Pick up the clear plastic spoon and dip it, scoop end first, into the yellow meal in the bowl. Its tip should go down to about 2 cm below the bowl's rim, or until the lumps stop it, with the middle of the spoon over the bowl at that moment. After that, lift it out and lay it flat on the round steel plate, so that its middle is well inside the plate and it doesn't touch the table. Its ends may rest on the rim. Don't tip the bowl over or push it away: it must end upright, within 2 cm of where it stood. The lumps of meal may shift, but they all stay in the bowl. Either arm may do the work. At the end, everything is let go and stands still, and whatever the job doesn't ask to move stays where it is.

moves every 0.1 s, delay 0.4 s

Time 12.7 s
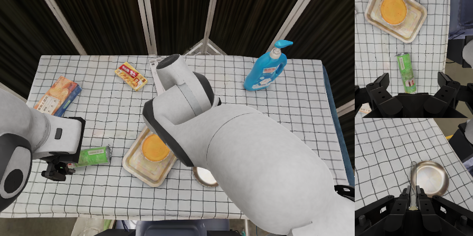C569 R529682300541582461451484414009e538562233 L436641278501600499498499400085e433556160

R441497489494519480491
R452498493495516483491
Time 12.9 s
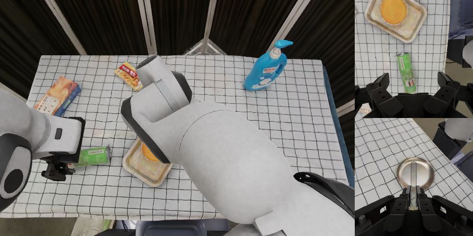C569 R517681296544576453440486421009e532566236 L436641278501600499498499400085e433556160

R467497498496512486491
R477495501497509489491
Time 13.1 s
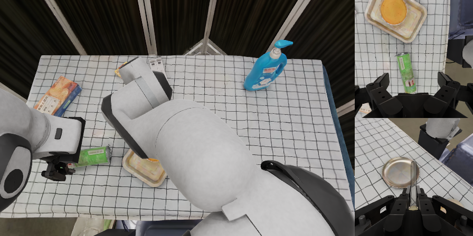C569 R506681291545570444430489430009e526571240 L436641278501600499498499400085e433556160

R488491505498506492491
R494488506499503494491
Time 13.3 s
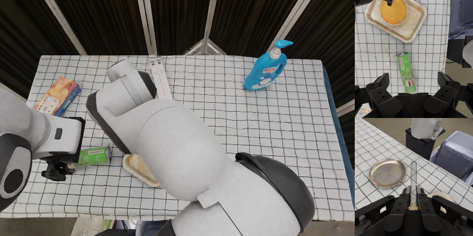C569 R496682288544564438422493437009e521578243 L436641278501600499498499400085e433556160

R498486506500502496491
R499485505500501496491
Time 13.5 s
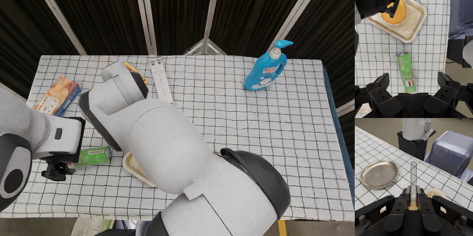C569 R491684286544560433419496442009e518583246 L436641278501600499498499400085e433556160

R500485504500501497491
R501486504500501497491
